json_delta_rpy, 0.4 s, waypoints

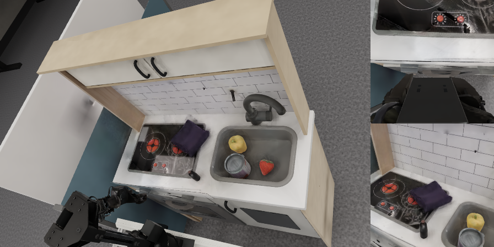R 133 134 38, 49 -2 -87, -1 -100 1, 49. Camera -29 -501 767, 42 53 -74, 22 -85 -48

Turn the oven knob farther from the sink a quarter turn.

{"arm": {"position": {"x": 5.2, "y": 44.7, "z": -64.8}, "rotation": {"roll": 0.4, "pitch": -8.6, "yaw": -1.7}, "grip": 1.00}}
